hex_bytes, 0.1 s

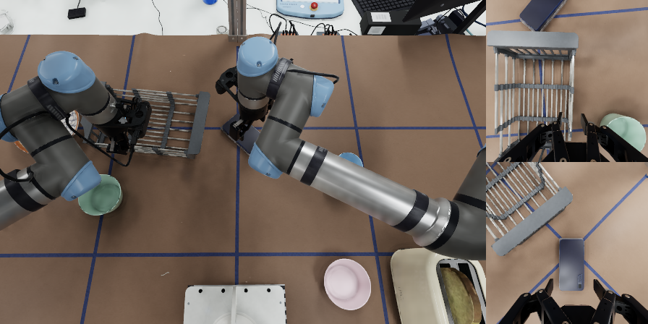R 28 708 365, 0 100 0, 71 0 71, 87. L -313 696 317, 0 100 0, -11 0 -99, 46. Camera 791, 1 94 35, 100 -1 0

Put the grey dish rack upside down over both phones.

7FD80179782B80281100081280481A8008008007CB
